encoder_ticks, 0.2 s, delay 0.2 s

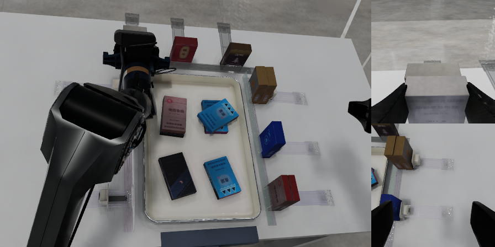R joints 4 58 -52 1 48 -1, 275 -285 250, 63 5 -77, 6 -100 -2, 72. L joints -27 127 -66 -34 -46 18, 531 134 85, 96 -2 -28, -2 -100 0, 49. Camera -8 199 719, 45 -23 -87, -9 -97 21
2098,2705,1461,2058,2597,2039,72,1742,3499,1292,1656,1527,2254,49

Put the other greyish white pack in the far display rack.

2098,2705,1461,2058,2597,2039,71,1743,3508,1289,1660,1523,2250,49
